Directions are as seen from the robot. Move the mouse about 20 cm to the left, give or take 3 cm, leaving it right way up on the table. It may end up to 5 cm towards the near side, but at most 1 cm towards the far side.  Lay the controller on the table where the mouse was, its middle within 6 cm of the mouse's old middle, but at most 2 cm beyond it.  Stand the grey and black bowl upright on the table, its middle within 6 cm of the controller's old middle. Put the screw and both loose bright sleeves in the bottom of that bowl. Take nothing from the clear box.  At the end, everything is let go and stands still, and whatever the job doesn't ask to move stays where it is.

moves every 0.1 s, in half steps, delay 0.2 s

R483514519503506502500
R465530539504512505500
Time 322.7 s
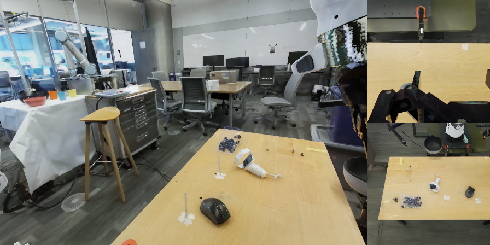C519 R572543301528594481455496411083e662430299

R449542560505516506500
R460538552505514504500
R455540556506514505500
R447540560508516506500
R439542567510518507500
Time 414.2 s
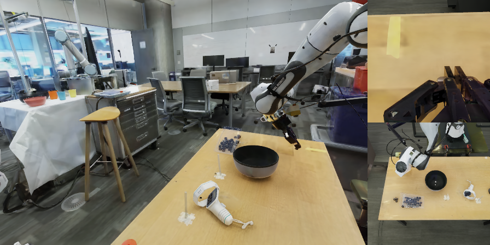C519 R634605443553579471452500412006e624481368

R412428458506502509493
R446452461502504507493
R448460456503504510493
R444464447505504514493
R429462441508504516493
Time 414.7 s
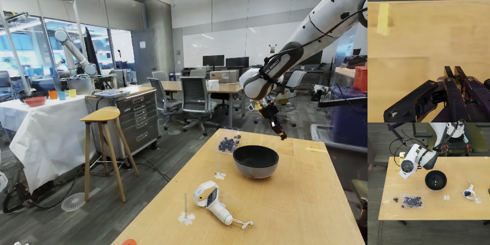C519 R613590440549583475453501412006e621473362

R443466449507502513493
R440472444509502517493
R436480439511502521493
R430484434515504524493
R451484440511504519493
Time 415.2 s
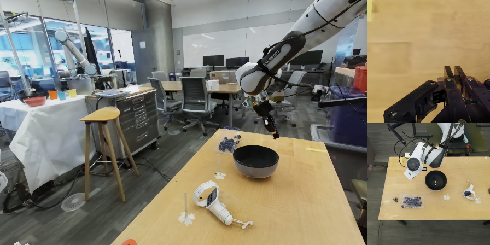C519 R600586434541588477453500412006e621467357

R449484436511502519493
R444488432513502523493
R438490430513502525493
R454490435510502520493
R462488438509502517493
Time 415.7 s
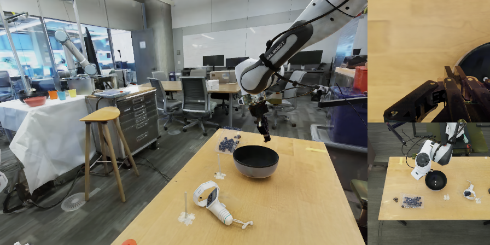C519 R589586428531593483452500412006e622461353

R469486446509502517493
R472488451509504514493
R478488453507504513493
R483488457506502512493
R486488462507502510493
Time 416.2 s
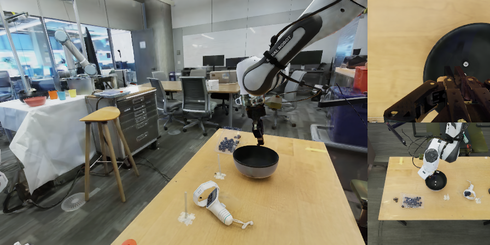C519 R578587422521597488452500412006e623456348

R490488464506502509493
R490486464506502509493
R490486464504502508493
R491486466504502508493
R496488469502502507493
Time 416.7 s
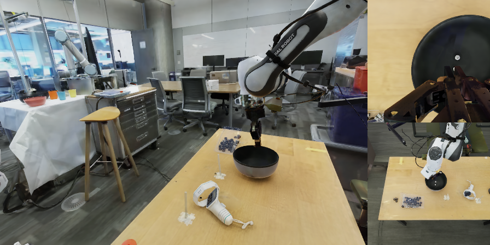C519 R574587418516598492452500412006e623454346

R501488473504502505493
R504488475
R505488476
R507486478
R507486478
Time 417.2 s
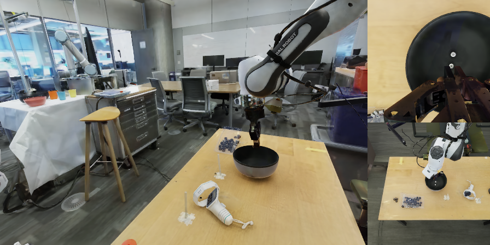C519 R572587417514599492452500412006e623454345

R509488479
R509492482
R510498490
R507502498
R503504502
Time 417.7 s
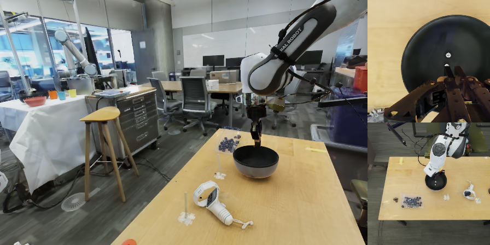C519 R572585414512599493452500412006e625451343

R499504504
R496504505
R496504505
R496504505
R496504505
R496504505
R496504505
R496504505
R496532509
R495562514
R496568515
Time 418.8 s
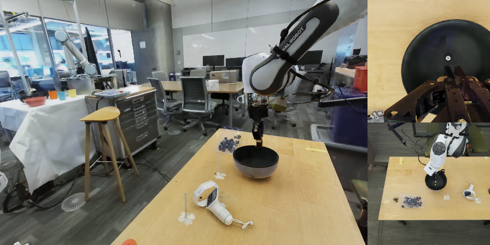C519 R573585414512599493451500413006e625450342

R497578518
R495576519
R494566521
R495556519
R495546516
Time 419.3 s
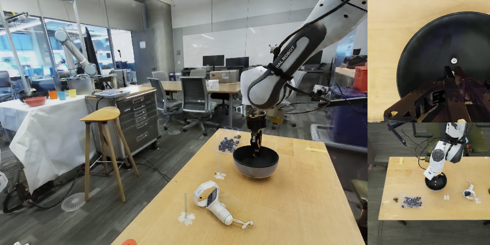C519 R573598415513599494451501413006e620457347

R496538515
R496528512
R496524509
R496520509
R497518508
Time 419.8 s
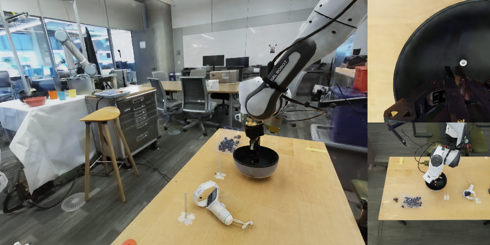C519 R573606417513599494451501413006e617462350

R497516508
R496514505
R498512503
R496510502
R496508502
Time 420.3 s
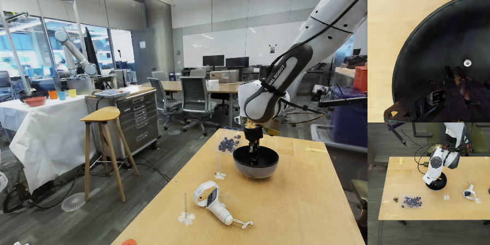C519 R573609418513599494450502413006e616465351

R496506502
R496504502
R497504500
hold
hold
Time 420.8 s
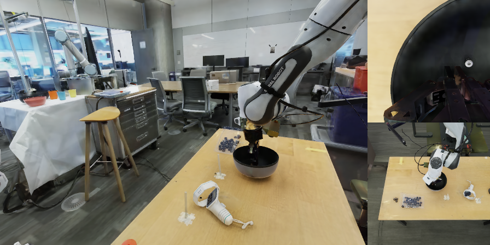C519 R572610418513599494451502413006e616465352

hold
hold
hold
hold
hold
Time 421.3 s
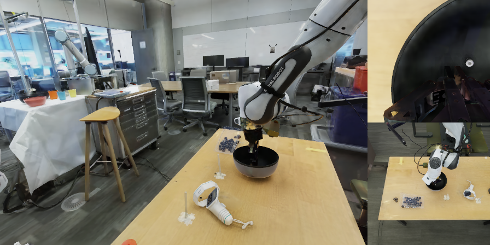C519 R572611418512599493451500413006e616466352

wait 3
R502500501500500500519
R502498501500500500519
R502500501500500500519
R502500501500500500510
hold
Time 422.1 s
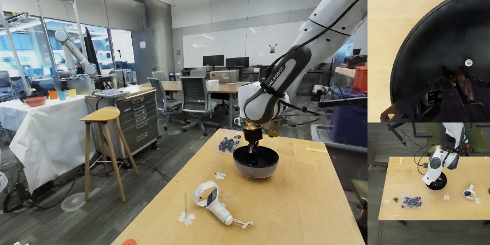C519 R572611418512599493451500413020e616466353

hold
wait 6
R495456504
R488414506
R485370506
R489338501
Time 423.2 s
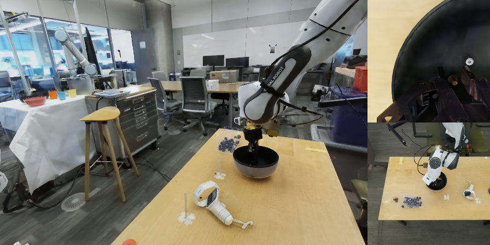C519 R571609419512599494452500413026e617465352

R492324497498500496524
R495324494496500495524
R503376490498500493522
R511428489499500494513
R517474488500500493500
